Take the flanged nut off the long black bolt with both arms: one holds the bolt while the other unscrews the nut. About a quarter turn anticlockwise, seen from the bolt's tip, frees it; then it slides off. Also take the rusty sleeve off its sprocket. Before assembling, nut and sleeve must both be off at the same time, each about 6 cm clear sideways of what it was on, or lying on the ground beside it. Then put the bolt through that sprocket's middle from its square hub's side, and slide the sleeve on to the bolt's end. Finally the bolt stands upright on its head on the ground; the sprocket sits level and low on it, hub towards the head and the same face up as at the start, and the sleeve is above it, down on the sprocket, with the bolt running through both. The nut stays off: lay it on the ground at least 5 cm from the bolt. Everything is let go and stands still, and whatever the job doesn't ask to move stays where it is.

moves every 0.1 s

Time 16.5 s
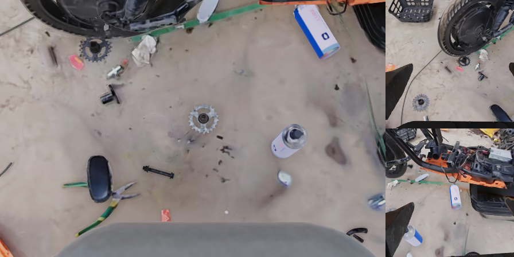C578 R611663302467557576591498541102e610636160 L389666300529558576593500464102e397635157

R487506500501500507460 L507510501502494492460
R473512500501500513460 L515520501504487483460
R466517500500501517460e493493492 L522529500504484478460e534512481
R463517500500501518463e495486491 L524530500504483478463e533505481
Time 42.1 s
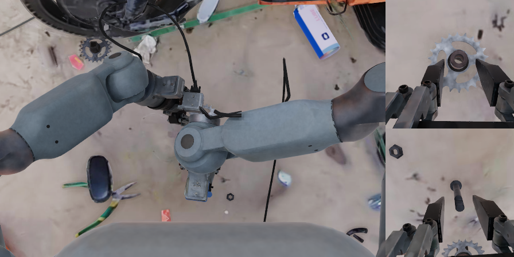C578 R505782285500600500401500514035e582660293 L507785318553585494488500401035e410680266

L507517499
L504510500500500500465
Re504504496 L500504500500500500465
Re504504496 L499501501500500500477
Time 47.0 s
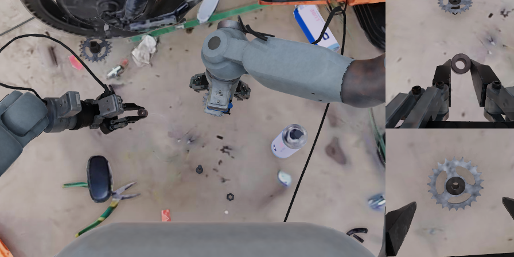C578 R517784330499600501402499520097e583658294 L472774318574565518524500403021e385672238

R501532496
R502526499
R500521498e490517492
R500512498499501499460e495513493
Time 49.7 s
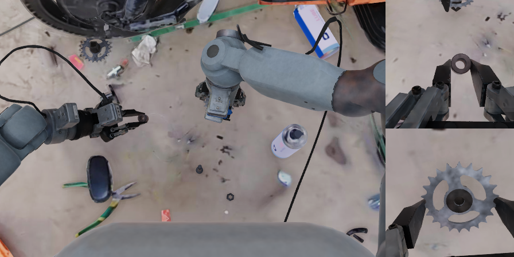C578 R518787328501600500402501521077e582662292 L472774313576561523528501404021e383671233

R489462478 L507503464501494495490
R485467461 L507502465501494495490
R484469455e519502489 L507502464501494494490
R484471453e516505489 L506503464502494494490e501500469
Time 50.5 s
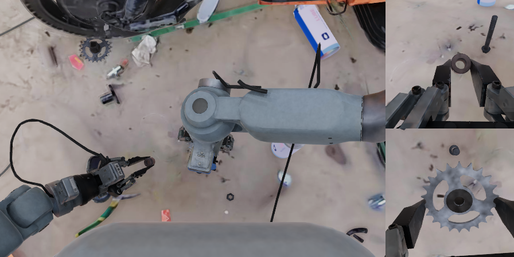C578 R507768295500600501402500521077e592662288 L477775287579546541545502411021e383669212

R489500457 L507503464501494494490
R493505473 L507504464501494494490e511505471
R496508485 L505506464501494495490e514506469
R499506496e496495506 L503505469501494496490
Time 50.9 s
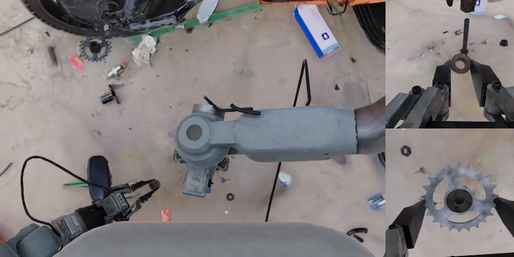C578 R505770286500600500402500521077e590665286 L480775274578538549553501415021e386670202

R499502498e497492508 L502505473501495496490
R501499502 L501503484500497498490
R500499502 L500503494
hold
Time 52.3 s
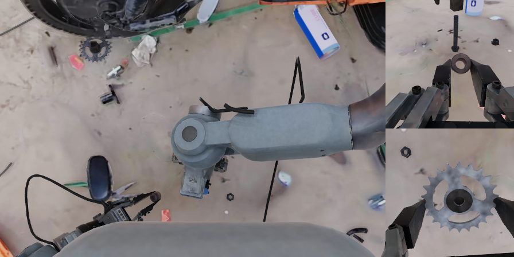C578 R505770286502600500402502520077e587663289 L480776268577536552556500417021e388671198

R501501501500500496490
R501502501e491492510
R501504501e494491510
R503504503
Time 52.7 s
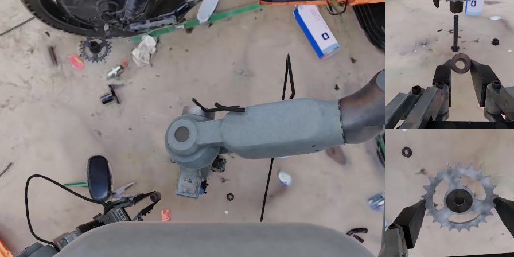C578 R505771286505600500402505520077e584661292 L480776268577536552556500417021e388671198

R503504502
R501502501
hold
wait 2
R500503499
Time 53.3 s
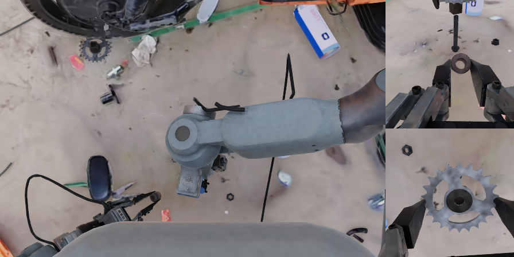C578 R505772286505600500402505521077e584661292 L480776268577536552556500417021e388671198

R500504498
R500505498
R500505499
R500505500
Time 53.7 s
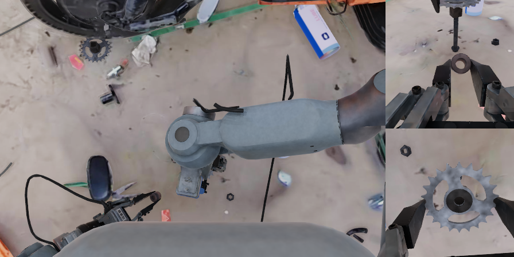C578 R505773286505600500402505521077e584662292 L480776268577536552556500417021e388671198

R501505499e497497504
R501503499e498496504
R501501502
R500500502
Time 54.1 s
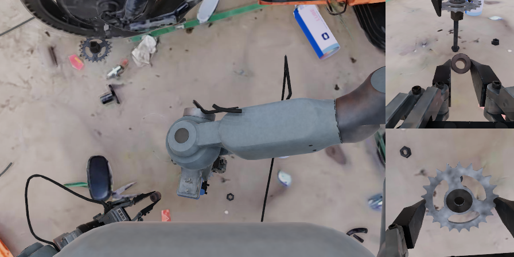C578 R505774286505600500402505520077e583661292 L480776268577536552556500417021e388671198

hold
hold
R500504501
R500509501
R501516500
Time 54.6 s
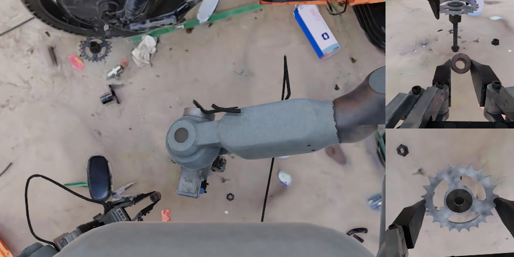C578 R505776286505600501402505521077e582662292 L480776268577536552556500417021e388671198

R501521499
R501523499
R501523499
R502523498
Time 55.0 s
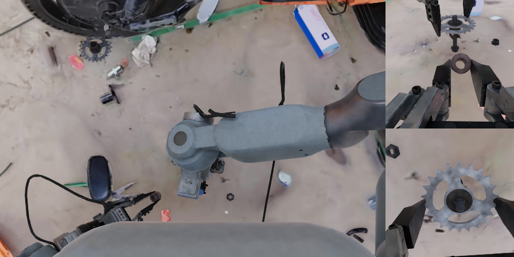C578 R505785286505600500402505521077e580666290 L480776268577536552556500417021e388671198

R502523499e497515489
R502518499e499514489
R500513498
R498506500500501501526
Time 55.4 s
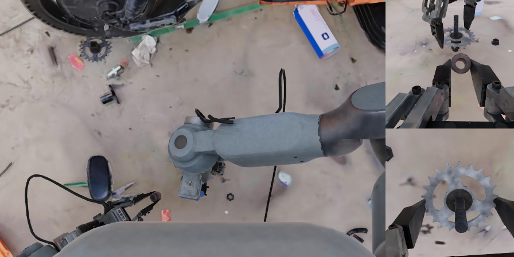C578 R505791286505600500402505521077e579670287 L480776268577536552556500417021e388671198

R499502500500500500526
R500501500500500500522
R501501500500500500508
hold
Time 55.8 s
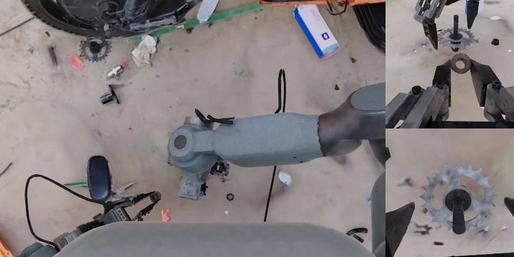C578 R505792286505600500402505521101e579670287 L480776268577536552556500417021e388671198

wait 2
R501483500
R501465500
R501453508 L501500501500501501490
R504452514 L502500502500503502490
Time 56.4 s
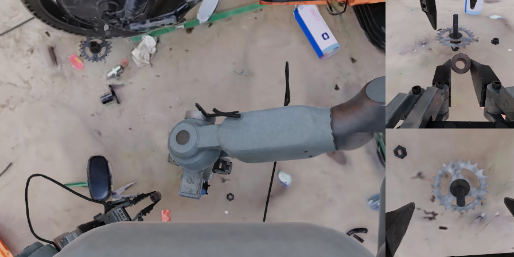C578 R506779286505600500402505520101e584665289 L480776268577537551555500417021e387670199

R514462528 L507497509499510507490
R521471539 L511496514498517513490
R528478547 L514489521499519514490e488493522
R529480550 L517487520499519513490e493498522
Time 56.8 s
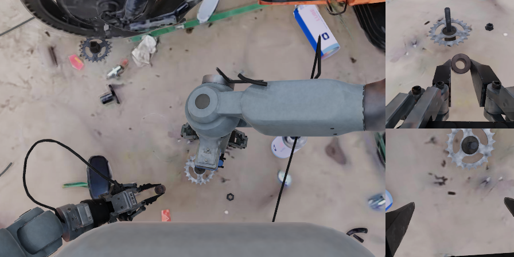C578 R515768301505600499402505520101e592655292 L484776273578554531534505406021e383668207

R528483549 L516488520499518512490
R526484548 L515489521499518513490
R521487538 L515490520499518513490
R517489531 L516490520499519513490
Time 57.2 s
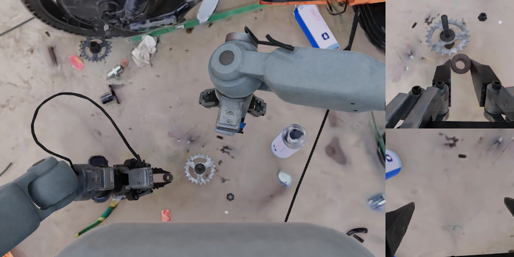C578 R524763316505600500402505520101e597648293 L488774279571570508506506400021e383671219

R509494516 L516491520499519513490
R503497507 L517490521499518513490
L515492519499517513490
L515492518498517512490
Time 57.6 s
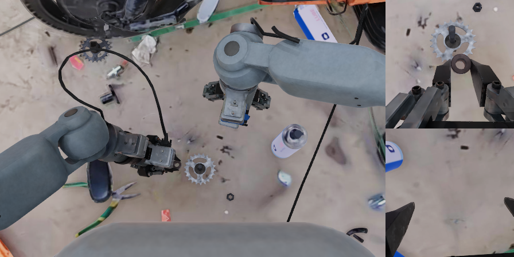C578 R526762319505600500402505520101e598647293 L493771286555583489479501402021e389676235

L509496511499509506490
L503498506e506504505
L497503497
L500501497
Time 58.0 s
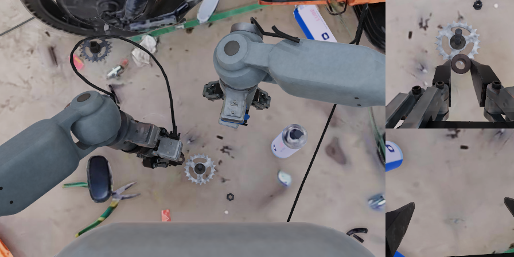C578 R525761319505600500402505521101e598647293 L495771288552585487475500403021e393679241

L501501498
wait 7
L511499497
L521498495
L527497492
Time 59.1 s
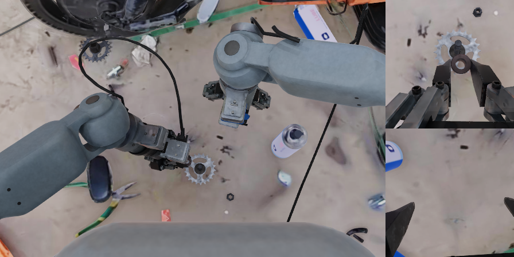C578 R526761319505600500402505521101e598647293 L500771287551585486475500403021e395680241

L527497492
L518501496
L510504498
L502504501
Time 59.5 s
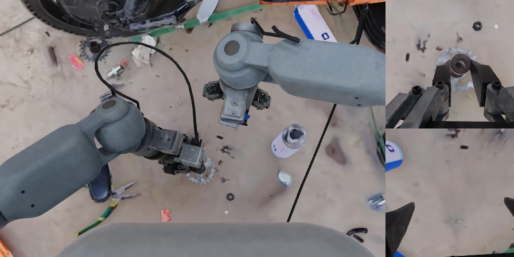C578 R526761319505600500402505521101e598647293 L506771285552584486474500403021e399683242

L501502501
hold
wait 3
L501501501
L501503501
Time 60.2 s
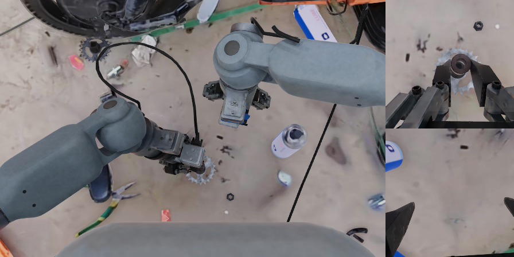C578 R526761319505600500402505521101e598647293 L506772285552585486475500403021e399683242

L501504501
L500504501
L500502501
hold
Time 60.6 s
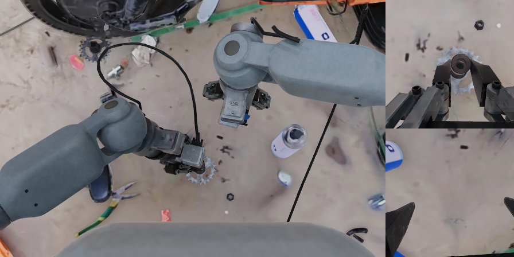C578 R526761319505600500402505521101e598647293 L507773285552585486475500403021e400684242

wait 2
L499502500
L499504499
L500504499
L500504499
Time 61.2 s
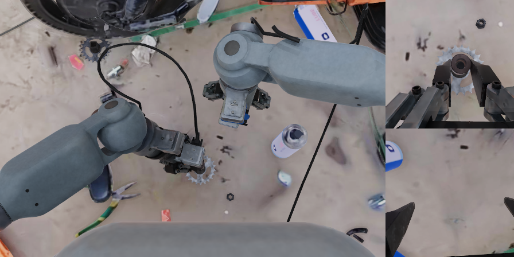C578 R526761319505600500402505521101e598647293 L506774286552585487475500403021e400684242

L500505499
L499505499
L499504498
L498504498
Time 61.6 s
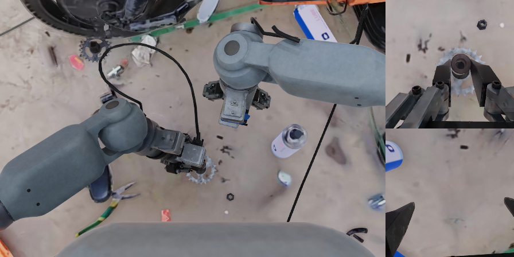C578 R526761319505600500402505521101e598647293 L507775286552584487474501403021e400684242

L497504498
L497504498
L497504498
L497504498
L497504498
L497504498
L497498498
L496493498
L497491498
L500491499
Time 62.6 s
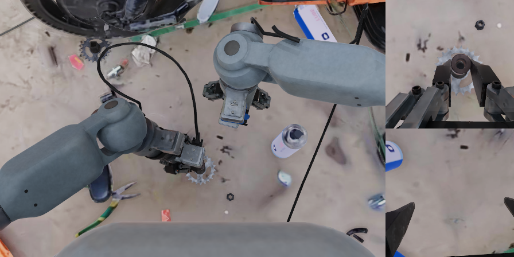C578 R526761319505600500402505521101e598647293 L507773285552585487474500403021e399684242

L500498499
L499504500
L498504500
hold
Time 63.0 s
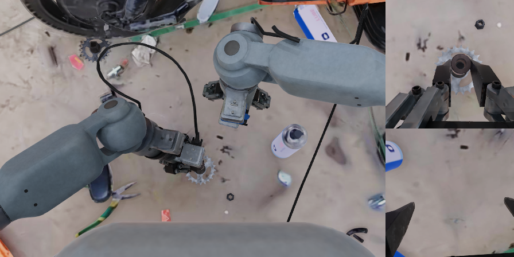C578 R526761319505600500402505521101e598647293 L506773285552585487475500403021e399684242

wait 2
L500502499
L501504499
L500505499
L500505498
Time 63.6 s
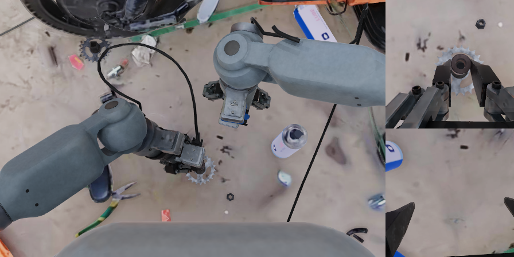C578 R526761319505600500402505521101e598647293 L506774285552585487475500403021e400684242

L500505499
L500505498
L499504499
L497504498
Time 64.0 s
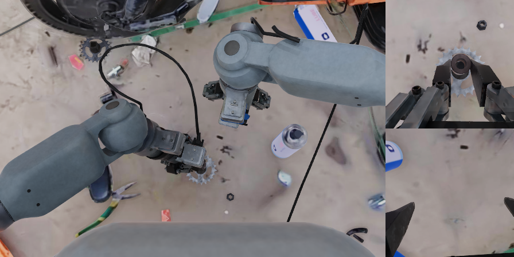C578 R526761319505600500402505521101e598647293 L507775286552584487474501403021e400684242

L497504498
L497504498
L497504498
L497504498
L497504498
L497504498
L497499498
L497493498
L498491498
L500491499
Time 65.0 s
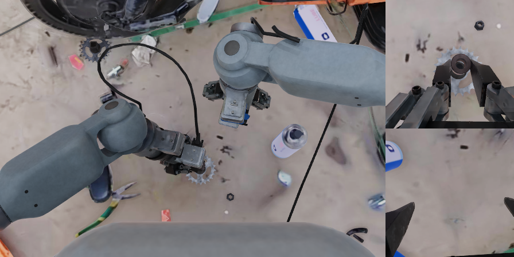C578 R526761319505600500402505521101e598647293 L507773285552585487474500403021e399684242

L499498500
L499504500
L499504500
hold
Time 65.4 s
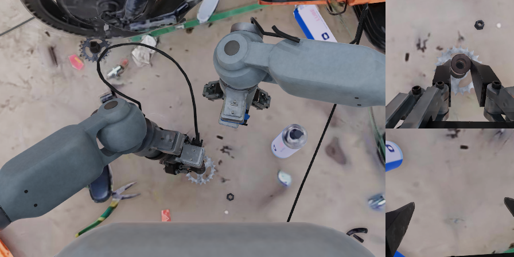C578 R526761319505600500402505521101e598647293 L506773285552585487475500403021e399684242

hold
hold
L500502500
L500504500
L500504500
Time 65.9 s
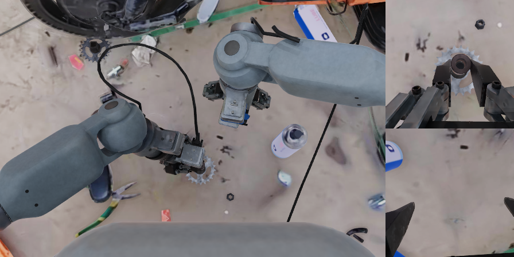C578 R526761319505600500402505521101e598647293 L507774285552585487475500403021e400684242

L500504499
L500504499
L499505499
L499503500
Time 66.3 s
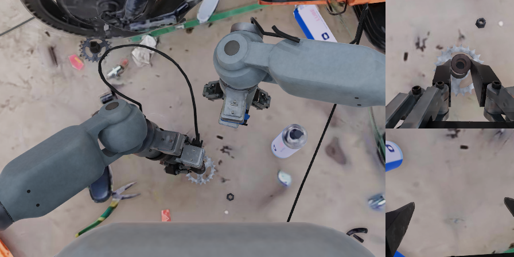C578 R526761319505600500402505521101e598647293 L506775285552585487475500403021e400684242

L500502499
hold
hold
hold
L499504500
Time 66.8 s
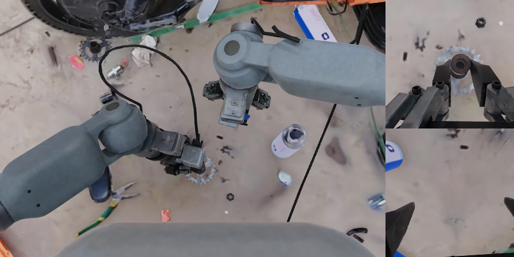C578 R526761319505600500402505521101e598647293 L507776285552585487475500403021e400684242

L499508500
L499513499
L500515499
L499516499
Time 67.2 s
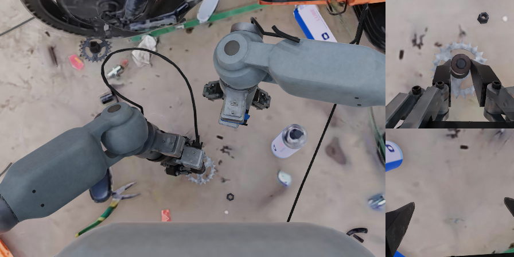C578 R526761319505600500402505521101e598647293 L507781285552584487474500403021e402685242

L499516500
L499514500
L499510499
L499505499500500501520
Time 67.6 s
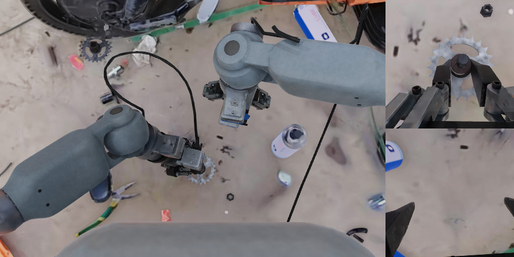C578 R525761319505600500402505521101e598647293 L506785285552585487474500403021e404687242

L499502499500500500520
L500500500500500500517
L500500500500500500506
hold
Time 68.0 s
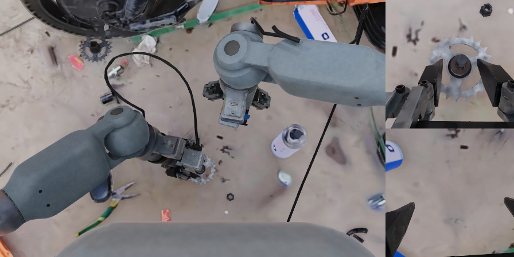C578 R525761319505600500402505521101e598647293 L507786285552585487474500403039e403686242

hold
L490485503500500500508
L481470506500500500508
L475459509500500500514
L476455510500500500510
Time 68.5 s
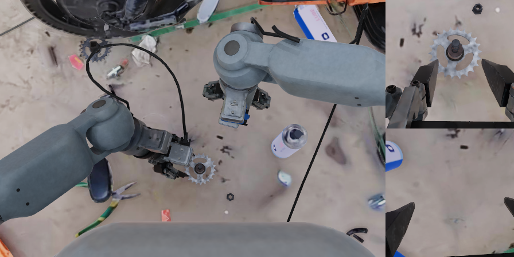C578 R525761319505600500402505521101e598647293 L499774286551585485474499403052e396681241

L481462509501500500511
L486470507501500500506
L493484502
L497494502e499500496
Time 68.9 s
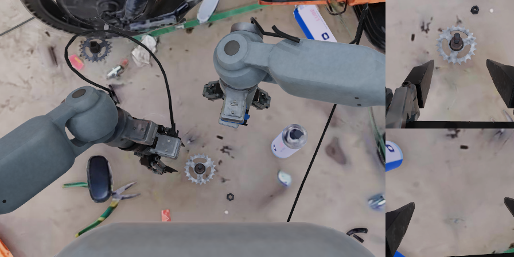C578 R525761319505600500402505521101e598647293 L494765288551585486474500403059e390677241

Le501502496
hold
hold
hold
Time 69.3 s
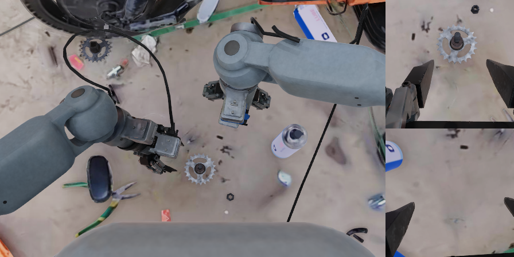C578 R525761319505600500402505521101e598647293 L493765289551585486475500403059e391677240

hold
hold
hold
hold
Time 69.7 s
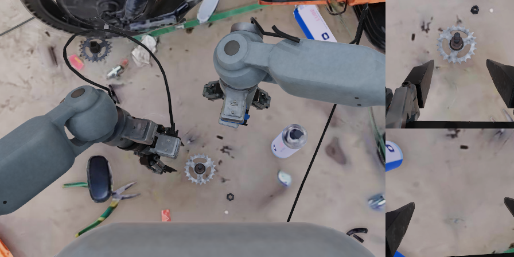C578 R525761319505600500402505521101e598647293 L493765288551585486474500403059e391677240

hold
hold
hold
hold
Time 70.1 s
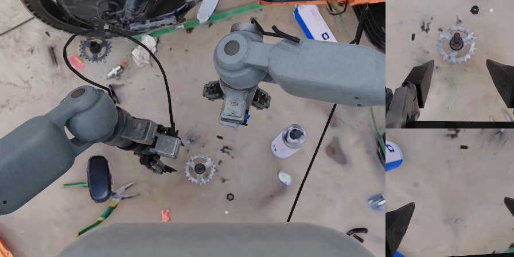C578 R525761319505600500402505521101e598647293 L494765288551585486474500403059e391677240

hold
hold
hold
hold
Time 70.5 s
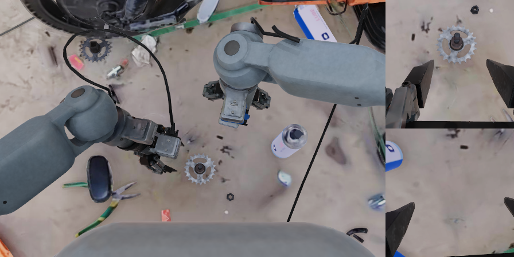C578 R525761319505600500402505521101e598647293 L494765288551585486474500403059e391677240

done
